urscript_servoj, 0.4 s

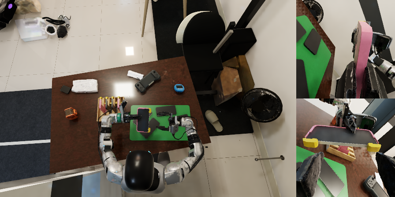R joints -42 -54 33 21 47 -43 68, 283 -82 211, 9 99 -6, 84 -4 54, 74. L joints -57 37 -9 31 -58 73 -68, 309 34 202, 4 -100 8, -51 4 86, 10. Camera 73 -29 1151, 35 1 -94, 0 -100 -1
servoj([-0.7407, -0.9385, 0.5774, 0.3620, 0.8253, -0.7506, 1.1833]) # right
rq_move(13) # right
servoj([-0.9875, 0.6426, -0.1498, 0.5404, -1.0154, 1.2744, -1.1948]) # left
rq_move(221) # left

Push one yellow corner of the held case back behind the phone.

rq_move(9) # right
servoj([-0.9999, 0.6341, -0.1416, 0.5397, -1.0248, 1.2678, -1.2095]) # left
rq_move(255) # left
